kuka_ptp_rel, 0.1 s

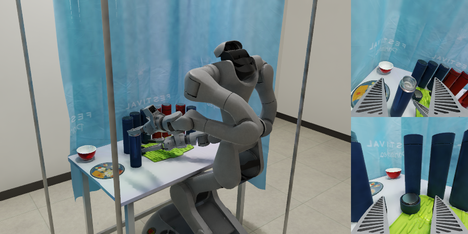R joints -83 -17 -36 -100 6 -3 1, 487 119 59, 76 61 -24, 62 -78 0, 119. L joints 142 -16 -10 -168 -18 30 -12, 358 255 257, 94 -2 -34, 9 -95 30, 119. Camera -1006 1162 897, 72 -61 -34, -65 -76 0

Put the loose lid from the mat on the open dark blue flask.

R: PTP_REL {A1 0.74, A2 0.40, A3 -0.28, A4 1.41, A5 0.04, A6 0.54, A7 0.06}
R: GRIP(112.8)
L: PTP_REL {A1 0.01, A2 0.31, A3 -0.20, A4 1.32, A5 0.25, A6 -1.76, A7 -0.84}
L: GRIP(118.7)
